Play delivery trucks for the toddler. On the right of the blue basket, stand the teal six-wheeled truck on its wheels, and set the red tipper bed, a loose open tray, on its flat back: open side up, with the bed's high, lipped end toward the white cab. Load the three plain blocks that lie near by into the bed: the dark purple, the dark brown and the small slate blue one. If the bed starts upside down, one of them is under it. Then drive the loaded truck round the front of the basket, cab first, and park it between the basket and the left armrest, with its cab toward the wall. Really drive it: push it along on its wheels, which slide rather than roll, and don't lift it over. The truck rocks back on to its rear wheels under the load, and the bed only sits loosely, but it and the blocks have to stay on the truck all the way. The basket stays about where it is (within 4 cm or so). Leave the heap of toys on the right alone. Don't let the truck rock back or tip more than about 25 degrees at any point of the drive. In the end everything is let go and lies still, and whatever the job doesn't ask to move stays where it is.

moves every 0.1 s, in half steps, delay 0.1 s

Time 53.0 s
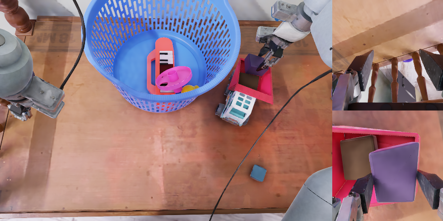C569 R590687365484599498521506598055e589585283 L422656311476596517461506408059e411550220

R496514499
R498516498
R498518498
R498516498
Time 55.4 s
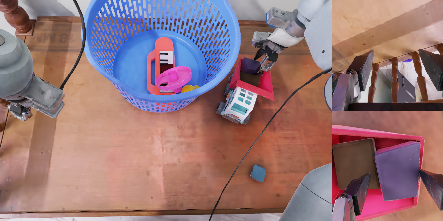C569 R590692366484599499521504598066e588586283 L422656311476596517461506408059e411550220

R504434483508502499500
R505448461506504499500
R503468431504504501500
R499476415503504504500
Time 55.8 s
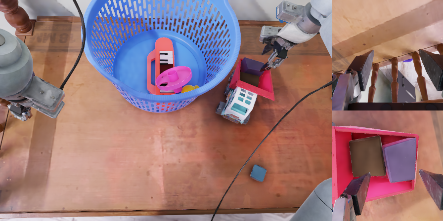C569 R591681362485599505523498597066e590575274 L422656311476596517461506408059e411550220

R497494391501506504500
R496504379501508504500
R492512368499508506500
R492514368499508508500
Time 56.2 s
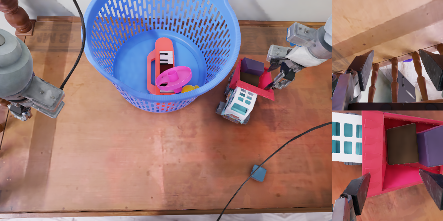C569 R592679342483598508528497596066e597564256 L422656311476596517461506408059e411550220

R492516368499508506500e522466398
R492520370499508506500e517472399
R492526370499508506500
R493530374499508506500
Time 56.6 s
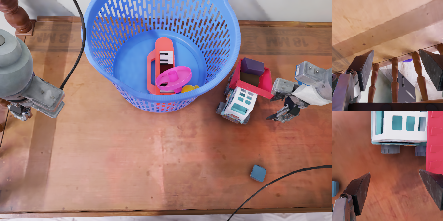C569 R591682317479597510534498594066e602558236 L422656311476596517461506408059e411550220

R491536374499508506500
R493538376501508508500
R492544380501508508500
R492546384499508506500
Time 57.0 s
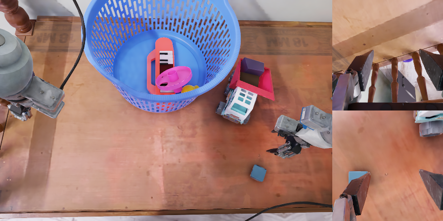C569 R591690293476596512539499592066e605557218 L422656311476596517461506408059e411550220

R492554400499506504500
R495558416501506504500
R494552452
R494544483
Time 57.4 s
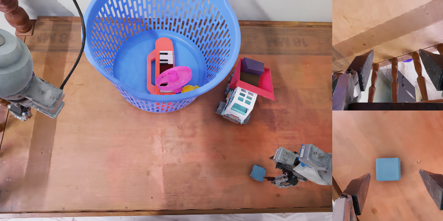C569 R591700275474596513543499590066e605557210 L422656311476596517461506408059e411550220

R498524498
R500508498
hold
hold
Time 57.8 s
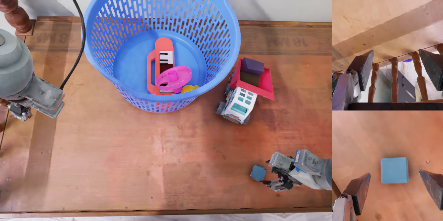C569 R590704274473596513543500590066e608559211 L422656311476596517461506408059e411550220

R502508502500502500512
R502514502500502500512
R500532500500502500508
R500544500500504500500
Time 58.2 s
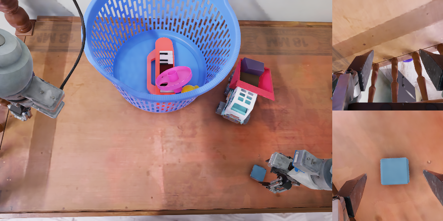C569 R590707274473595513544500590077e610561213 L422656311476596517461506408059e411550220

R498552498
R500550500
R502538500
R502524502
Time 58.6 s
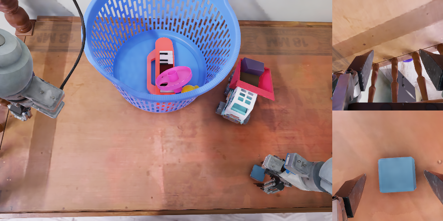C569 R589716274473595513545500589077e616566218 L422656311476596517461506408059e411550220

R502510502
R502502502
hold
hold
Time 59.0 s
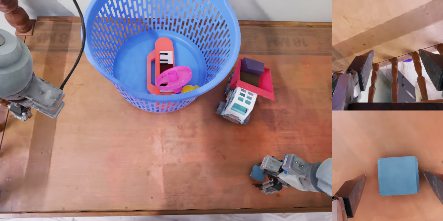C569 R589718274473595513546500589077e618568219 L422656311476596517461506408059e411550220

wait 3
R502500502500500498460
R500500502500500498460
R500500500500500500460
R498500498500500500460
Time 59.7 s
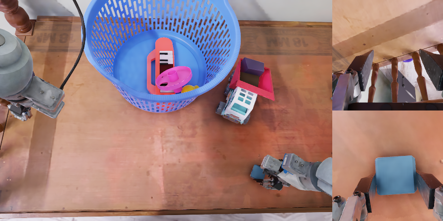C569 R590718274474596513545500589048e618568219 L422656311476596517461506408059e411550220

R500500498500502500460
R500500500500500500460
R500500500500500500460
hold
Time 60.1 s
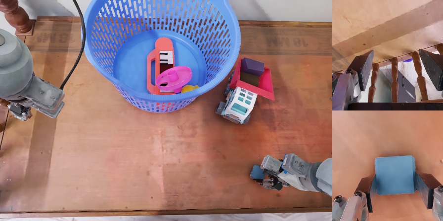C569 R590718274474596514546500589047e617568219 L422656311476596517461506408059e411550220

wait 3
R500490500
R500480500
R499454504
R499434506
R502424532500498502490
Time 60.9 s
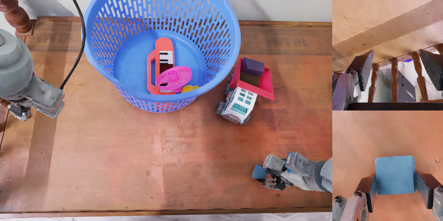C569 R590712274474596513546501589047e614564217 L422656311476596517461506408059e411550220

R501426552500496502490
R507428578500494502490
R508428588500492502490
R512432601500492502490
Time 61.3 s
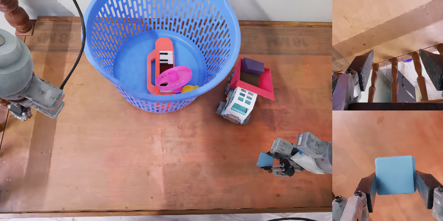C569 R589698284471595510543503590047e609560215 L422656311476596517461506408059e411550220

R511434608500492502490
R511434613500492502490
R509434614500492502490
R508440616501494504490
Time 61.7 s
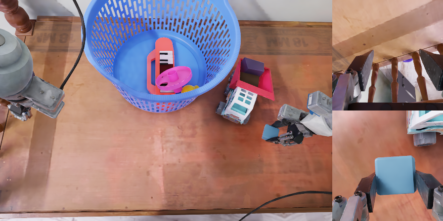C569 R590684304468595507537506593047e609561225 L422656311476596517461506408059e411550220

R506444616501494504490
R502458617500492502490
R496468620500492502490
R488486617498494502490
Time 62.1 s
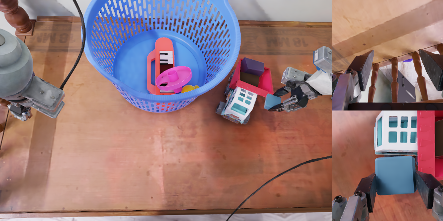C569 R589675325465594504532508594047e607564242 L422656311476596517461506408059e411550220

R485498615498494502490
R485518599500494502490
R487532584500496502490
R490542560
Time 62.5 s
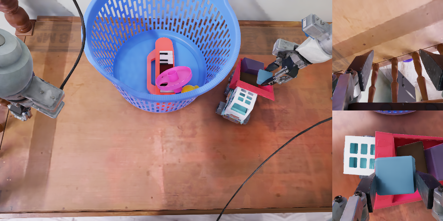C569 R586676345463593501528510595047e602572262 L422656311476596517461506408059e411550220

R492548547500496502490
R498554527
R501558510
R500542502
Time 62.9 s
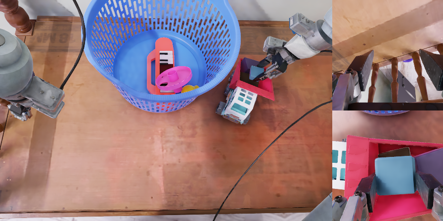C569 R585686353462593501526510596047e600580271 L422656311476596517461506408059e411550220

R500528498
R498514498
R498506498
hold
